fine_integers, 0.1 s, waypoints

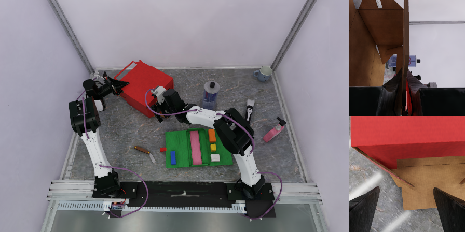R 397 107 74, 54 63 -56, 76 -65 1, 85. L 537 299 125, 65 -76 -1, -1 -2 100, 2. Camera -153 -5 970, 50 4 -87, 2 -100 -4
39713,10708,7402,-22519,-10421,-11929,8525,53703,29855,12464,15158,5432,5731,247

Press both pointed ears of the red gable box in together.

39893,9681,6211,-23270,-9640,-11851,8600,53703,29855,12464,15123,5508,5784,0
